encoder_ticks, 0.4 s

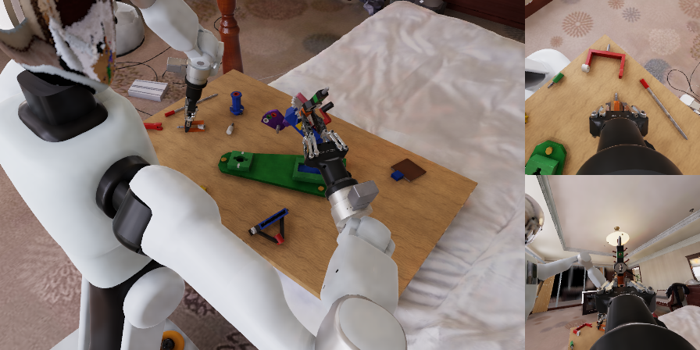R joints -14 0 -45 113 99 41 -51, 404 -173 462, 40 84 36, 91 -41 -4, 20. L joints -62 -76 150 -83 72 -41 -33, 454 354 115, -19 18 -96, 66 76 1, 31. Camera -198 -616 1003, 52 49 -70, 69 -72 0
1888,2047,1534,3336,3171,2517,1470,20,1348,1181,3757,1106,2866,1586,1667,31

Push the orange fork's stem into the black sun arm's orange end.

1888,2047,1534,3336,3171,2517,1470,0,1348,1181,3756,1108,2865,1587,1668,27
